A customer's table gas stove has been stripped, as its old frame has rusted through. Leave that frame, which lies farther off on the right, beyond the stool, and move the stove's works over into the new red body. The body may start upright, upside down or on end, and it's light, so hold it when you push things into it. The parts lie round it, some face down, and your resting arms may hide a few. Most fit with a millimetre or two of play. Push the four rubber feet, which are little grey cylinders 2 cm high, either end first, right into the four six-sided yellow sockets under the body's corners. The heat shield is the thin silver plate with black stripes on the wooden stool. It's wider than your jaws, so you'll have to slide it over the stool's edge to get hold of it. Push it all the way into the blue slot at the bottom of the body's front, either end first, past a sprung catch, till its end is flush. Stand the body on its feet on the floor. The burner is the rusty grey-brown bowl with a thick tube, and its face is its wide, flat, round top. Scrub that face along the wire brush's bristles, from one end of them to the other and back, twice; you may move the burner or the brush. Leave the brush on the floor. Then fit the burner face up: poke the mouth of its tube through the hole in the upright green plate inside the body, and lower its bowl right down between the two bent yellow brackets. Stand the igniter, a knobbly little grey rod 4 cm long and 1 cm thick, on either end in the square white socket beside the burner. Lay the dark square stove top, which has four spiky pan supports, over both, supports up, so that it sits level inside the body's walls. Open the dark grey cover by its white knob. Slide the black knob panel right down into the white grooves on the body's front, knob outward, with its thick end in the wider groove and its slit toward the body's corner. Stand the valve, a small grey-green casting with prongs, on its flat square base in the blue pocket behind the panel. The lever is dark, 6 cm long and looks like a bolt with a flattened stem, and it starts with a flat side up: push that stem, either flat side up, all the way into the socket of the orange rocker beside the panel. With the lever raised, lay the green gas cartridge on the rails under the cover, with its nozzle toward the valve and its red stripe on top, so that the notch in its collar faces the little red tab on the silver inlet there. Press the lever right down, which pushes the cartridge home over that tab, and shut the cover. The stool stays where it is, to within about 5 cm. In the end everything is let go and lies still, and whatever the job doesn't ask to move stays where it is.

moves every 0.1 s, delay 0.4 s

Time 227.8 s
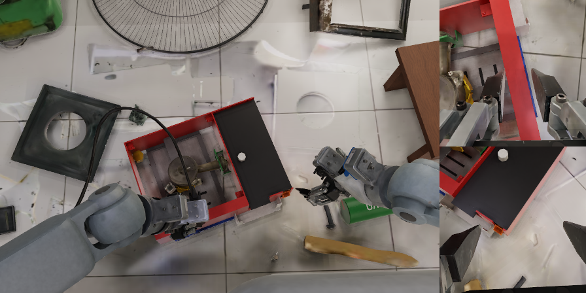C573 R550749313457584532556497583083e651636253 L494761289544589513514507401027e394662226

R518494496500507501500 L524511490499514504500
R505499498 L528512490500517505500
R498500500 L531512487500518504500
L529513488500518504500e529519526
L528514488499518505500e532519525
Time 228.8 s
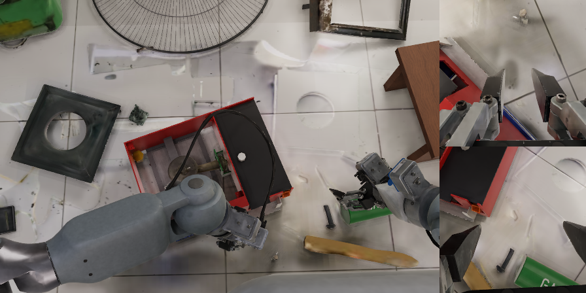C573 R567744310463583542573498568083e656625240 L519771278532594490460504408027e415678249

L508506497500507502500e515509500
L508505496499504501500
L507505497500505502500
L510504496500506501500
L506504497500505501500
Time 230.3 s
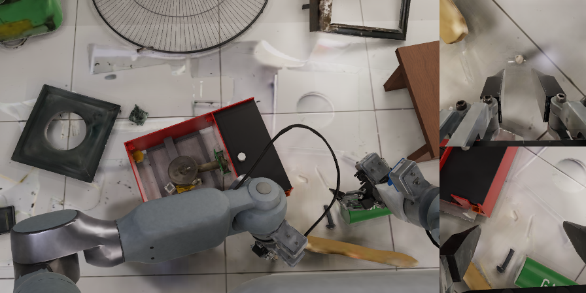C573 R567744310463583542573498568083e656626240 L534778272519596481433499426027e435685261

L502516494501501500500
L501517493501502501500
L500515494
L502512497
L501511497
L501509497
L501508498
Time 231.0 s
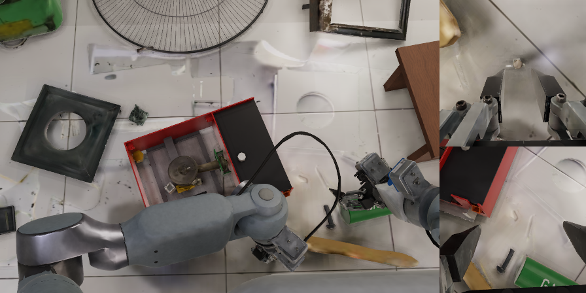C573 R567744310463583542573498568083e656626240 L535783270519597482432499427027e437686260

L501508498
L502508498
L501506498e502504493
L500504498500500500474e500503494
L500501498500499499474
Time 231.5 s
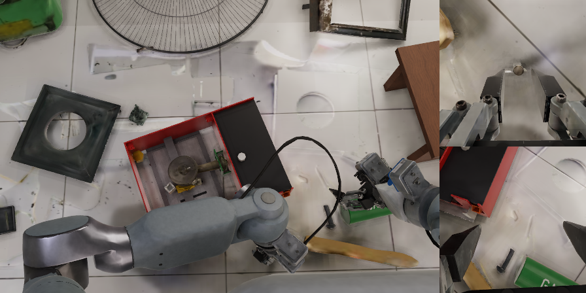C573 R567744310463583542573498568083e656626240 L535787269518597482432499427027e439687259

L501500500500499499484
L500500500500500500492
L499500501500500500492
L499500501500500500492
hold
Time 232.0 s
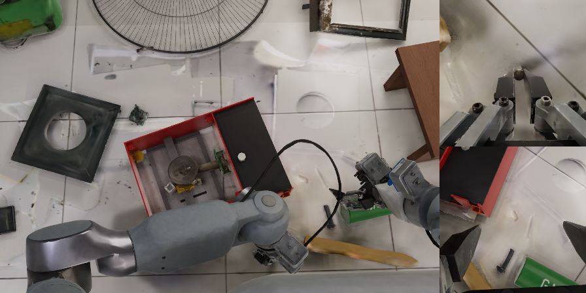C573 R567744310463583542573498568083e656626240 L536789269519597482432500427010e439688258

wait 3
L498481501500499500492
L496461502500498500492
L490456511500491499492
L482462516501484499492
L472471519501481500492
L474474515500481499492
L474476517500480499492e474496474
L474477518500480499492e478497472
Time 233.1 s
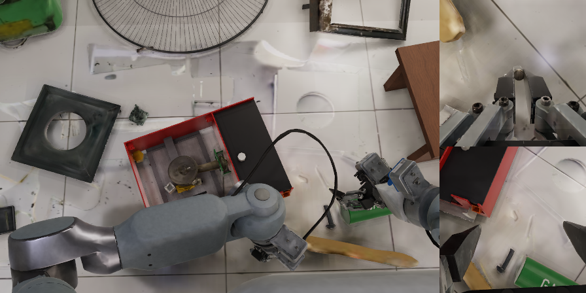C573 R567744310463583542573498568083e656626240 L532777272520597484439499421010e433685257

L473477517500480499492
L472478517500481499492
L473481517500480499492
L473484517499479499492e517519444
L487490508499487499492
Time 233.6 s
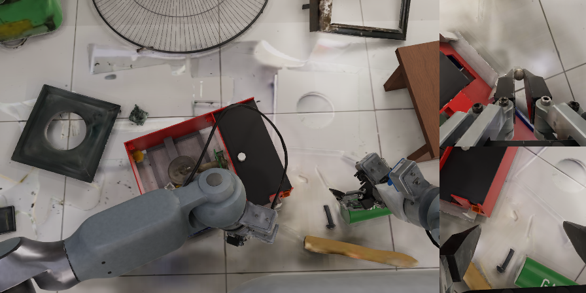C573 R567744310463583542573498568083e656626240 L517765281524597492470500405010e420683246

L485494510500488499492
L479494513500484499492
L471496518500479499492
L473498517499479499492
L472502516499479499492
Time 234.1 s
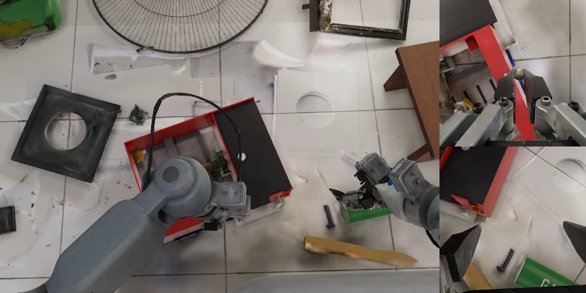C573 R567744310463583542573498568083e656626240 L505757290525597500499500400010e423688225

L472505517500479499492
L471507516499479500492
L471507517499480500492
L474506516499481499492
L477506512499484499492
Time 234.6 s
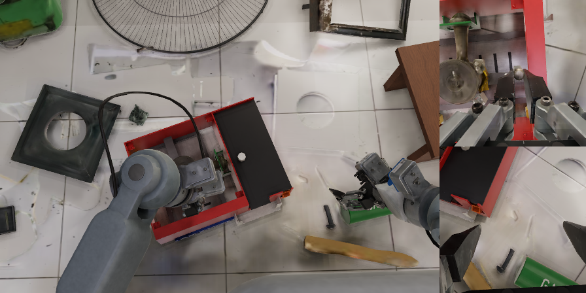C573 R567744310463583542573498568083e656626240 L491756299524597509532501405010e436694212

L483505509499487499492
L490503504499492500492
L494506503499495500492
L495509503499495500492
L494509504500495500492
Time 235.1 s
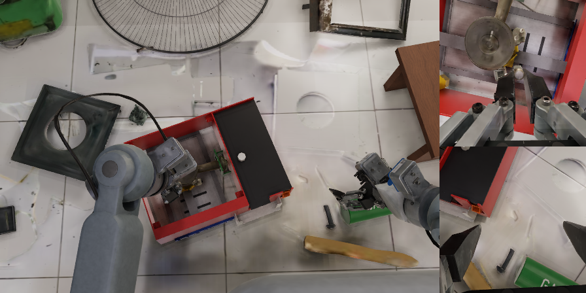C573 R567744310463583542573498568083e656626240 L478759307521597516560501420010e452697207

L495507503500496500492
L496506502500497500492
L497506502500497499492
L497506502500496499492
L495507502500496500492
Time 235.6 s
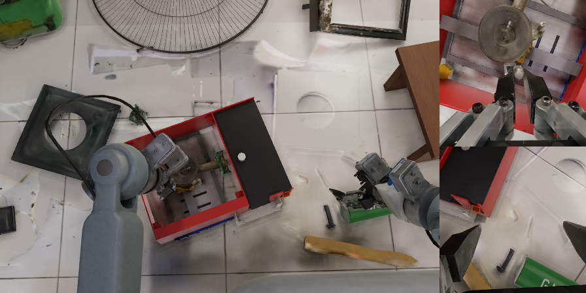C573 R567744310463583542573498568083e656626240 L474762310519597517567500426010e458698207

L498504501
L499502500
hold
hold
hold
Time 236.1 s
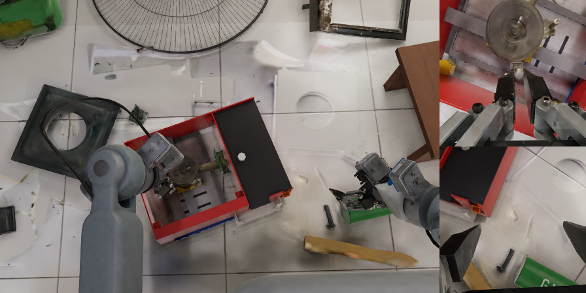C573 R567744310463583542573498568083e656626240 L472764311518597519570500429010e460699207

L500503498
L498505497499500500492
L499505496
L499505497
L499506498e491499499
L499506498e491499498
L498507497
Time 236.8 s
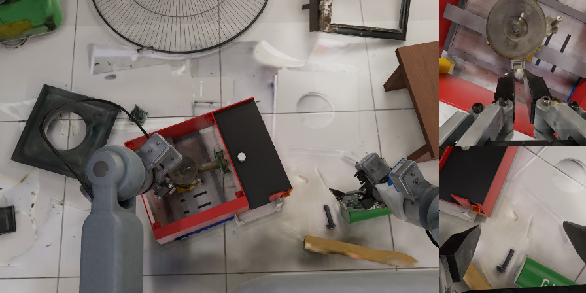C573 R567744310463583542573498568083e656626240 L471766310518597518571500430010e460699207

L500508498
L500507498
L501507498e493499499
L501507499e492499499
L499507498
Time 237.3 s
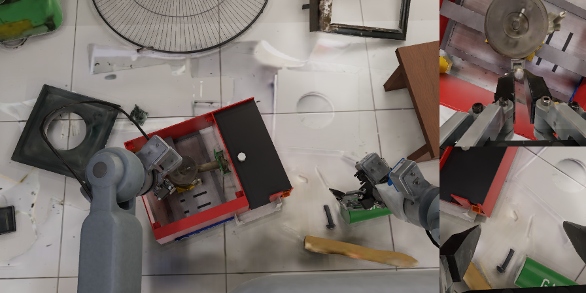C573 R567744310463583542573498568083e656626240 L471768310518597518571500430010e459698207

L500507498
L500508499
L501506498
L501505498e494499500
L501506499e493499500
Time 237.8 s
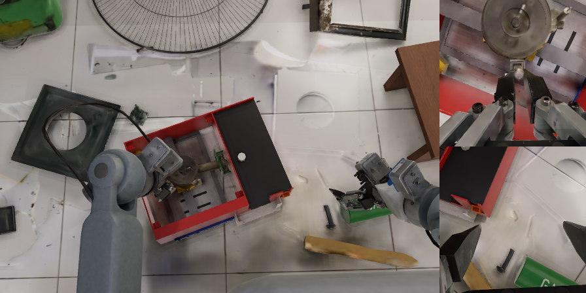C573 R567744310463583542573498568083e656626240 L471771310518597518571500430010e458698207

L499508498
L500508498
L500508499
L501508499
L501505499
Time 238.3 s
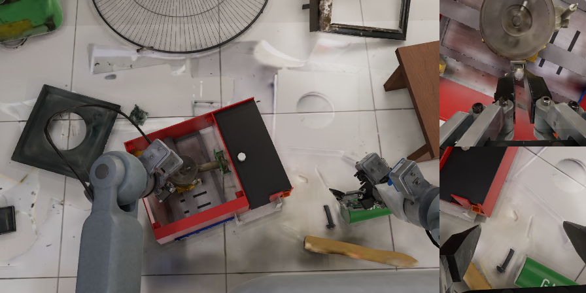C573 R567744310463583542573498568083e656626240 L471774310518597518571500430010e457698207

L501502500
hold
hold
L500500500500500499514
L500500500500500499509
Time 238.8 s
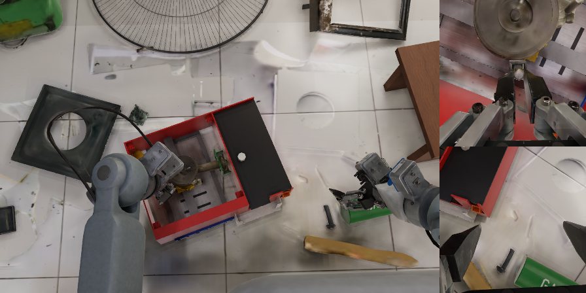C573 R567744310463583542573498568083e656626240 L471777310518597518571500429010e458698207

L500500499500500500507
hold
hold
hold
hold
hold
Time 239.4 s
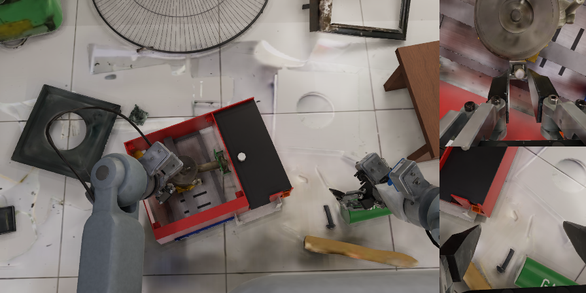C573 R567744310463583542573498568083e656626240 L471777310519597518571499429018e457698206

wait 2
L496482497
L492463495500501500500
L479461502507506500540
L470468509513510499540
L462478508513511499540e465489482
L463481510513511498533e459487484
L474490505508507500522
L474493504506507501511
L472491508509511501500
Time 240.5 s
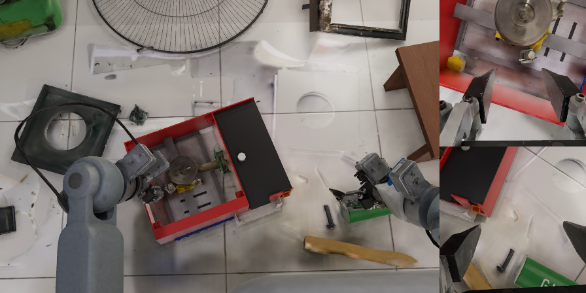C573 R567744310463583542573498568083e656626240 L464763310523594526563506423053e452696202

L467493508507508502500e466487497
L470498506504508503500e462485501
L466500508505512505500
L469500508504510505500
L466501509503509506500
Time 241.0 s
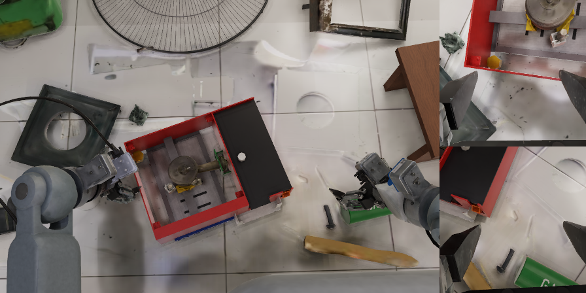C573 R567744310463583542573498568083e656626240 L451757315530588537549519415080e438691198

L465502511502512507500e467485515
L466503510501510506500e468484515
L468506509499510507500
L467510509498511508500
L470507509498509507500
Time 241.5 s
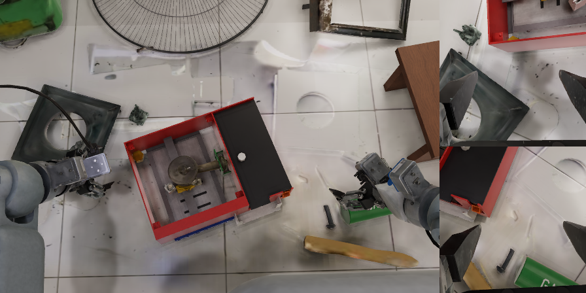C573 R567744310463583542573498568083e656626240 L437756318529588537530528409080e424686201

L470510507496509508500e479487523
L468514508495511509500e478485529
L473510507496508508500
L475513507494508508500
L473518506490511509500
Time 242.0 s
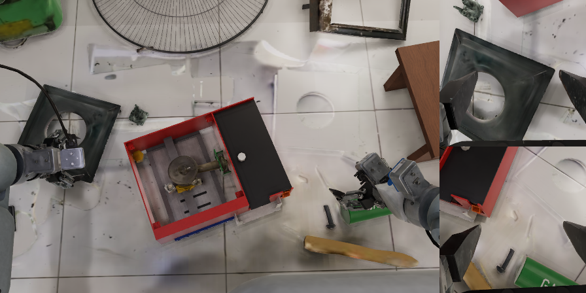C573 R567744310463583542573498568083e656626240 L422759323525592531509529405080e412680211

L478511506493506506500
L481510506494505506500e492491526
L480513503493506507500e493490528
L479512505493506507500
L486507502495503504500
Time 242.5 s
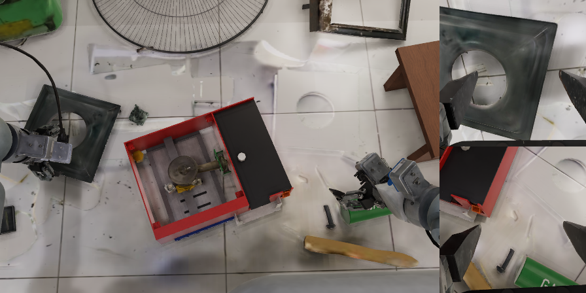C573 R567744310463583542573498568083e656626240 L409766326515597517489519402080e406676225

L491506502496503503500
L490507502496504503500
L491506503496503503500e498494517
L491505502497502503500e497492514
L490504502497502503500
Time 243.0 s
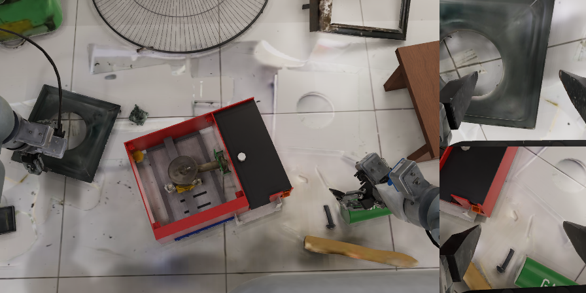C573 R567744310463583542573498568083e656626240 L402771328507600507479508402080e405674236

L490503501497502503500
L493503502497502502500
L494504501497502502500
L496502501
L498501500e496495503
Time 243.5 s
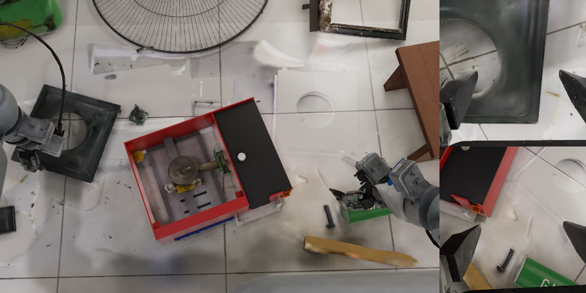C573 R567744310463583542573498568083e656626240 L398774329502600501474501403080e405672242

Le496495501
L496499500
L496498500
L497498500
L497498500
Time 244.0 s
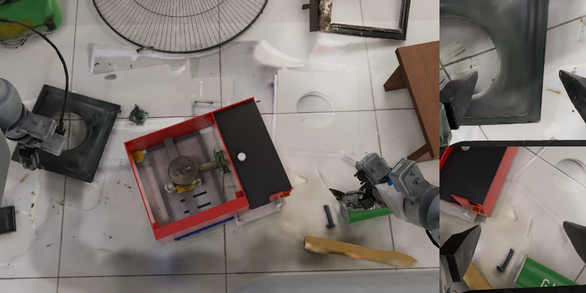C573 R567744310463583542573498568083e656626240 L397776329500600498472498404080e406672246

L497499500
L497499500
L497499500
L497499500
L497499500
L498498500
L498499500
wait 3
L501512497500499498500
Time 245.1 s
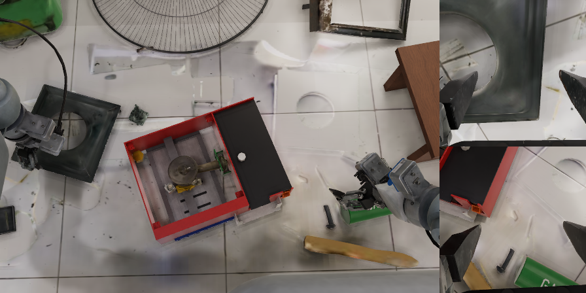C573 R567744310463583542573498568083e656626240 L396776329500600498472498404080e406671246

L502522495500498496500
L504525492499497496500
L503521495
L502517499
L502514499
L502511499
L502510499
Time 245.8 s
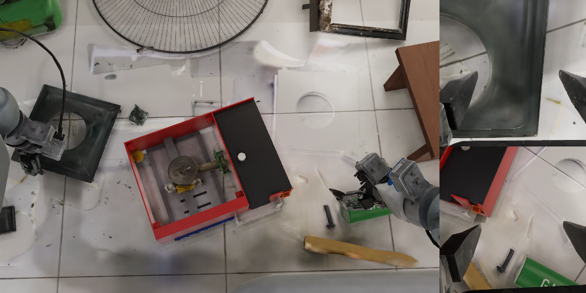C573 R567744310463583542573498568083e656626240 L396783328504600498474499403080e407673247

L503509500
L502508500
L502508500
L503507500
L503505500500500500460
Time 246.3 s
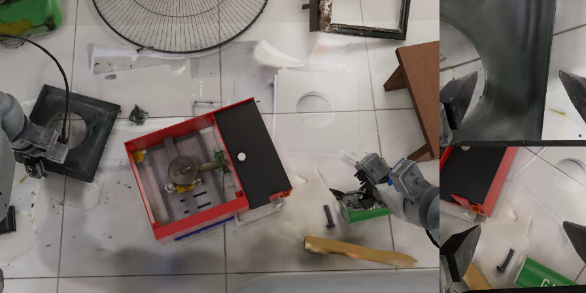C573 R567744310463583542573498568083e656626240 L397789327504600498475499403080e410674249

L503502501500500500460
L502501501500500500460
L502501499500500500460
L502501499500500500460
L501501499500500500460
